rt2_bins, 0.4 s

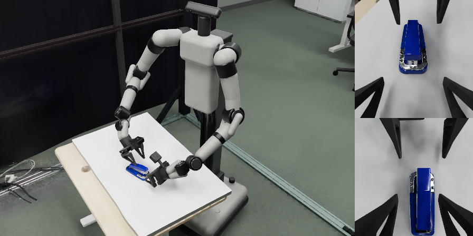R 453 -67 79, -3 65 -76, 100 2 -2, 59. L 460 28 41, 1 -82 -57, -100 -1 0, 87. Base. Camera 1397 919 1255, -65 -51 -56, -62 78 0

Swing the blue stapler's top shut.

0 136 108 159 126 123 127 84 130 142 155 128 124 126 6 128 128 128
